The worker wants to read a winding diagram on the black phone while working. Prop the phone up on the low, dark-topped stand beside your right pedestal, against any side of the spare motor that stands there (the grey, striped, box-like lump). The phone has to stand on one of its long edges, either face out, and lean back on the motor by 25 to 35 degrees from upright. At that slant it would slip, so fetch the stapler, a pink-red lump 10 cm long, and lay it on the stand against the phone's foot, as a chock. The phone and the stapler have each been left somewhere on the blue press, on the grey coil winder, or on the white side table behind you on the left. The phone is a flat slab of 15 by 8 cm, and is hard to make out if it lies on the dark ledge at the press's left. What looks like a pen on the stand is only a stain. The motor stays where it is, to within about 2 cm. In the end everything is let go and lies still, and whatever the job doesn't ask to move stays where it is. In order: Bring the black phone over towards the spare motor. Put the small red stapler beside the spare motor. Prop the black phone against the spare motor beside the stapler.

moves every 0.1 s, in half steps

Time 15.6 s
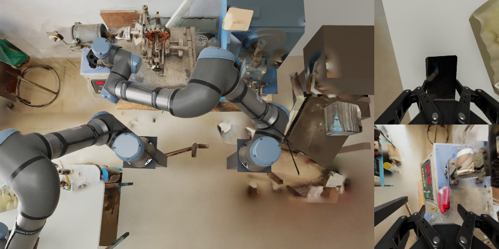C578 R399791389488598517508484598088 L303788179500600500517500599077

R504506504
R502504502
hold
hold
R503510510502498500480
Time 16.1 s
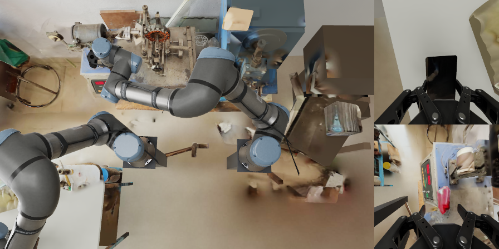C578 R399791389489598517508484598088 L303788179500600500517500599077

R505520518502496500480
R506528524502496500480
R506534530
R506530528502496500493
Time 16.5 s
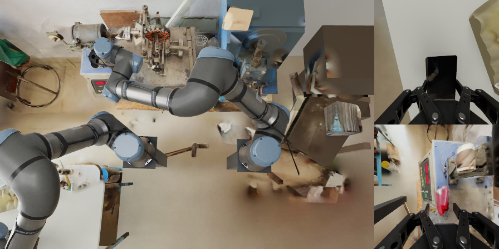C578 R400794391488598518506483598067 L303788179500600500517500599077

R504534524
R500536518
R499528512
R497532510
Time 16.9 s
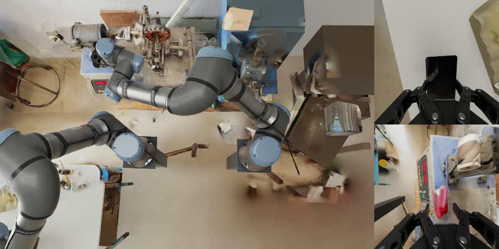C578 R400798393488598518505483598067 L303788179500600500517500599077

R497536510
R497528508
R497526506
R497524506
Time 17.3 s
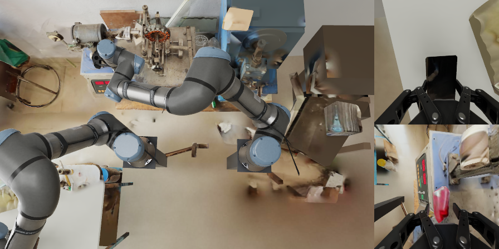C578 R400802394488598518505483598067 L303788179500600500517500599077

R497520506
R499518506
R498514504
R500508504
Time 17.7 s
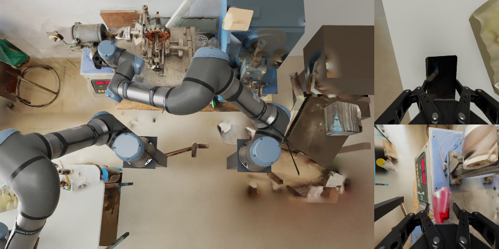C578 R399804395488598518505482598067 L303788179500600500517500599077

R500504502500500500460
R500502502500500500460
R500500502500500500460
hold
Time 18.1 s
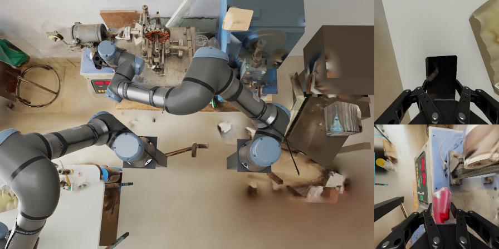C578 R399805395488598518505482598050 L303788179500600500517500599077

R500500502500500500460
R500500502500500500460
R500500500500500500460
R500500500500500500460
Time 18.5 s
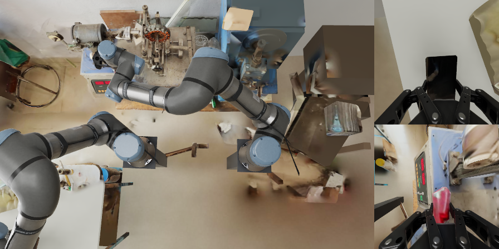C578 R399805395488598518505482598046 L303788179500600500517500599077

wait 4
R500484496
R500470494
R499444468
R497418444
R496426448
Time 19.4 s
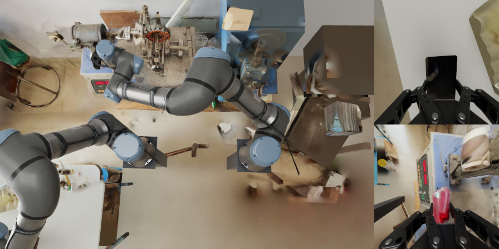C578 R399800392488598518505483598046 L303788179500600500517500599077

R498446458
R500466474
R499480486
R500488494
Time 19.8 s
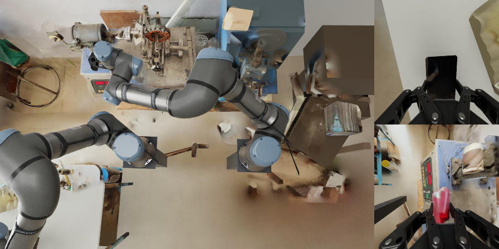C578 R399795388488598518505483598046 L303788179500600500517500599077

R500492496
R500494498
R500494498
R500494498
R500494498
R500496498
hold
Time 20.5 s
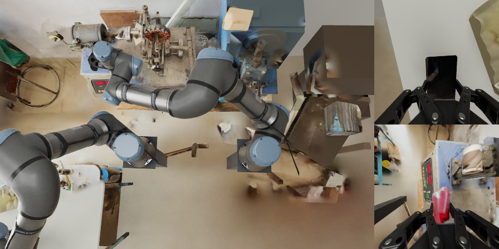C578 R399794388488598518505482598046 L303788179500600500517500599077

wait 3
R502488496498498500490
R510458479494494500490
R526414452490488501490
R547362420484482503490
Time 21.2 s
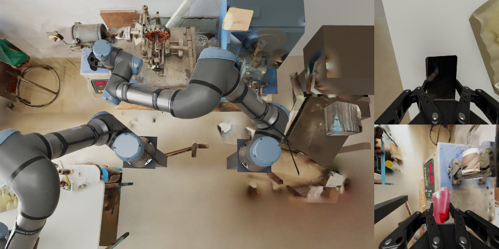C578 R400790386488598516503484599046 L303788179500600500517500599077

R575314383478476504490
R604274351474470506490
R588316376478476504490
R613302358476472506490
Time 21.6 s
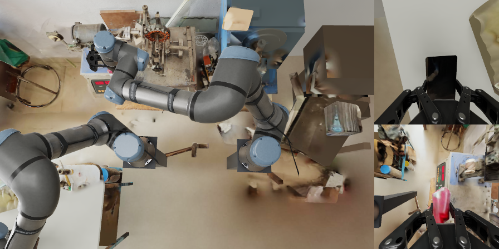C578 R410766371485599505493493600046 L303788179500600500517500599077

R637296342474470506490
R616338370478474506490
R642326352477472508490
R663326338475470508490
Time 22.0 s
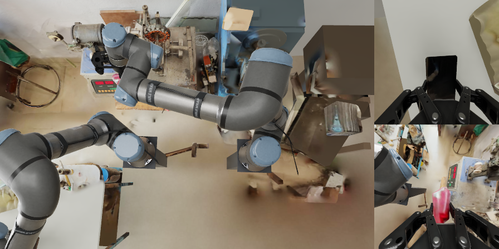C578 R425744354482598494482503598046 L303788179500600500517500599077

R634364370478476506490
R653364359477474508490
R659376360477474508490
R663384360477474508490
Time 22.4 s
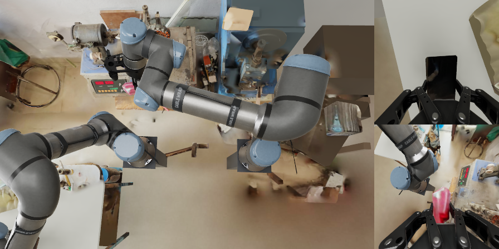C578 R443726336480596482471511595046 L303788179500600500517500599077

R652400373481478508490
R620426400485482507490
R581454433490488505490
R547474460494494502490
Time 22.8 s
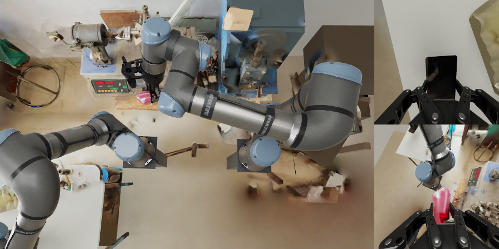C578 R459716324479594474463517591046 L303788179500600500517500599077

R524488480
R511494491
R504498496
hold
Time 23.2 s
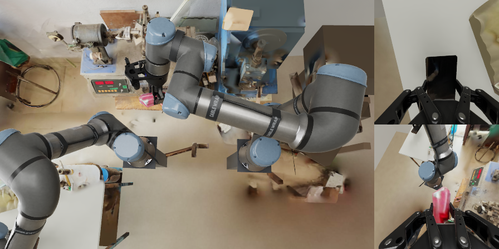C578 R461715322479594473462517591046 L303788179500600500517500599077

hold
R506502505
R528502528500506500490
R563506559502516500490
R608510593506526498490
R659514623510538497490
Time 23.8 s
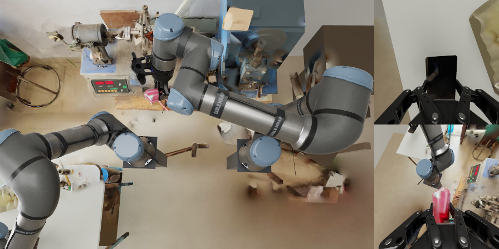C578 R467716328477594475468517593046 L303788179500600500517500599077

R709522645512548495490
R674518616510540497490
R710524617512548495490
R748532608511556493490
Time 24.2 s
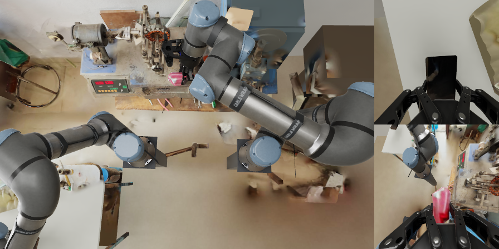C578 R490718344475596484486513598046 L303788179500600500517500599077

R706528583509546493490
R749536574511554491490
R784546555511562491490
R732538537509550491490
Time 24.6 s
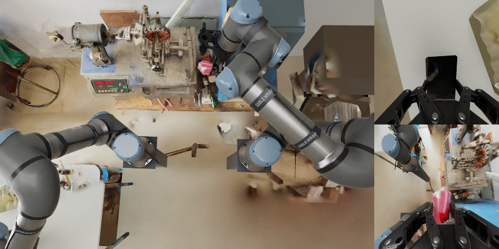C578 R520722354476597494509508599046 L303788179500600500517500599077

R766548516511558489490
R786558486511566487490
R731548481507552489490
R751560453507560487490
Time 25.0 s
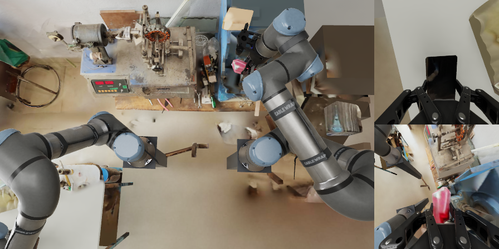C578 R552728354480598504533503594046 L303788179500600500517500599077

R757568424507564485490
R701556431505552488490
R709564406505558486490
R701570385505560486490
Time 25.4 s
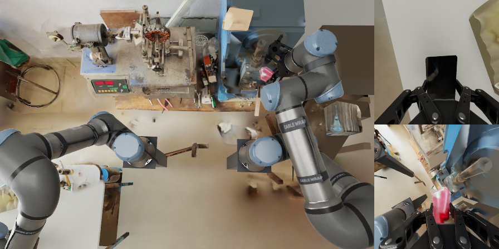C578 R579735346487599511555498584046 L303788179500600500517500599077

R701578363503564484490
R653564385501550488490
R636564378501548488490
R616562380499546488490
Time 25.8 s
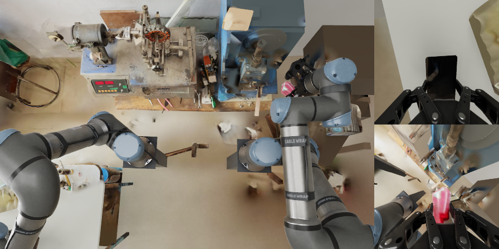C578 R600743331496599514572493569046 L303788179500600500517500599077

R602560381499544490490
R585554393499538490490
R561542417499530492490
R540528445500520496490
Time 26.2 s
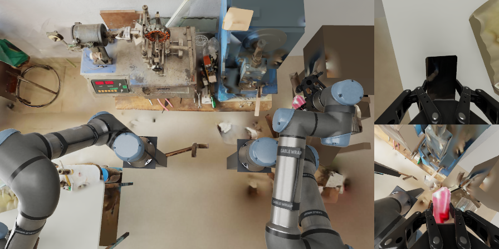C578 R610750319502599514582490556046 L303788179500600500517500599077

R521516466500512498490
R511508483
R505504492
R502502496
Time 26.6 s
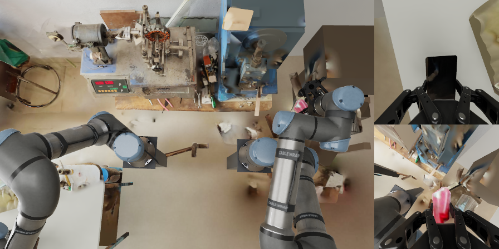C578 R612751316503599514584490553046 L303788179500600500517500599077

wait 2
R502502502
R507504511
R514510527500502498490
R526518544500506498490
R537528561500508498490
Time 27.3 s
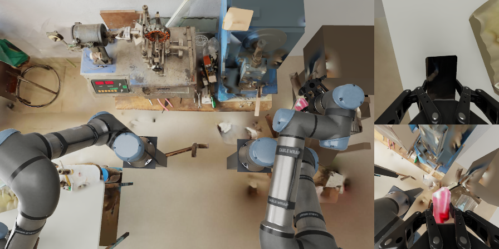C578 R614752318504599514585489552046 L303788179500600500517500599077

R549540576500512498490
R560554589502516500490
R572568596502518500490
R585586601502520498490
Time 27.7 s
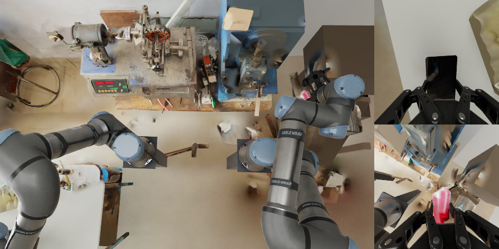C578 R620758328505599514588489547046 L303788179500600500517500599077

R595604600502520498490
R606622593502522498490
R613640583502524498490
R618656568502524498490
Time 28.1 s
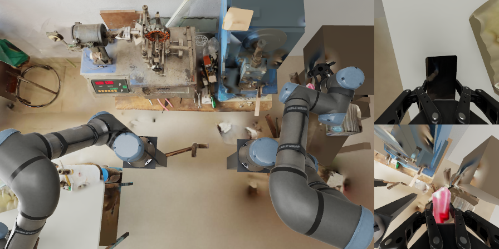C578 R632771340507599515592488538046 L303788179500600500517500599077

R621670550502526498490
R619682530504526498490
R615690510504526498490
R607696489502526496490
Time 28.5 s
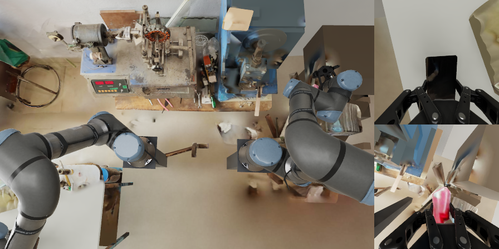C578 R647792346510598515595486528046 L303788179500600500517500599077

R598696470502526496490
R586694453502526496490
R575688438502524498490
R560678427502524498490
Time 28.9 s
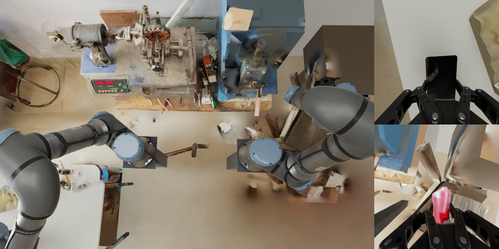C578 R658815341513598515597484517046 L303788179500600500517500599077

R547666420502522498490
R535650417502520498490
R525634418502518498490
R515616420500516498490
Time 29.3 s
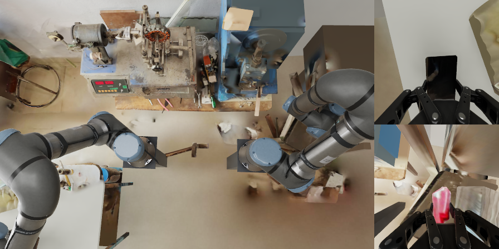C578 R663834332515598514598484509046 L303788179500600500517500599077

R508596429500514498490
R505576441500510498490
R502554456500508498490
R502534472
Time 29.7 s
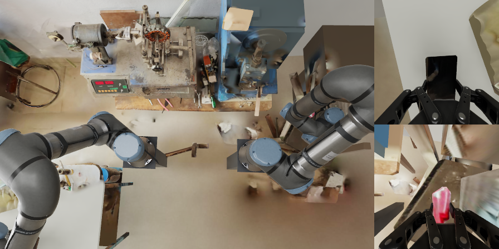C578 R664843325517598514598483504046 L303788179500600500517500599077

R500520482
R499512490
R500506494
R500504496
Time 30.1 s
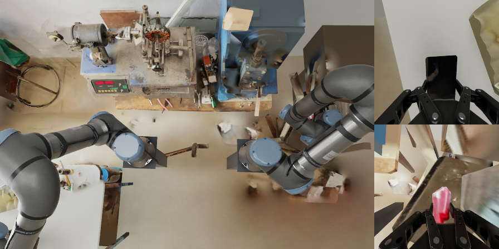C578 R664845323517598514598482503046 L303788179500600500517500599077

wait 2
R510510497
R518516495
R528522496
R534526495
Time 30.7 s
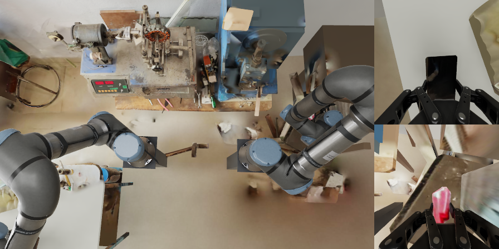C578 R666847323517598513598482503046 L303788179500600500517500599077

R538528495
R538530493
R534526493
R526530496
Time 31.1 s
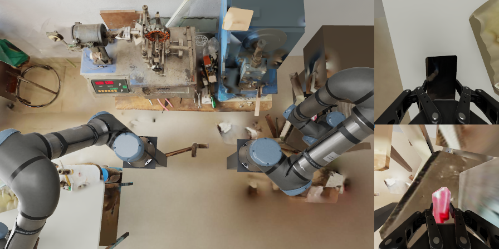C578 R670850322517598513598482503046 L303788179500600500517500599077

R520532498
R514530499
R510528501
R506520501
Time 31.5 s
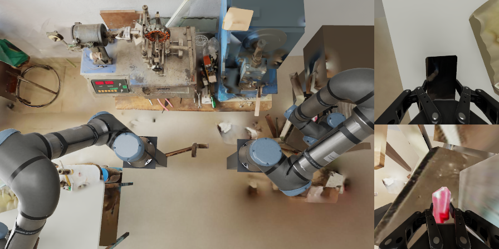C578 R672853321517598513598482503046 L303788179500600500517500599077

R504516502
R504510502
R502506500
R502504500500498500514
